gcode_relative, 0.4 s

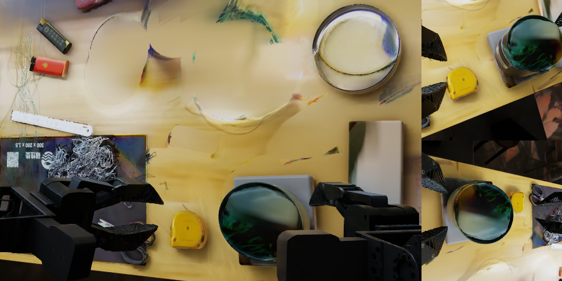R 209 -38 57, 0 64 -77, 100 0 0, 51. L 214 188 67, -6 -35 -93, -96 28 -5, 33. Camera 297 -196 718, 3 42 -91, 1 -91 -42

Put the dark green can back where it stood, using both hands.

T1 G91 G1 X0.0 Y0.0 Z0.0 A0.0 B0.0 C0.0 S50.3
T2 G91 G1 X-4.9 Y-74.9 Z-4.3 A-15.8 B6.3 C12.8 S50.4
